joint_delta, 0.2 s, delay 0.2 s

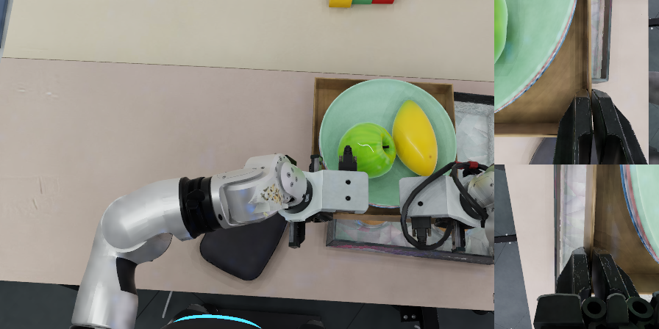R joints -90 -92 87 15 26 -4 83, 259 -277 123, -3 15 -99, 100 1 -3, 4. L joints -98 14 -60 15 -51 71 -38, 258 -124 121, -2 -51 -86, -100 0 3, 3. Camera 76 -23 911, 30 2 -95, 6 -100 0

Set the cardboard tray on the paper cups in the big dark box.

R541514502713525329550496 L422354461731548404418497
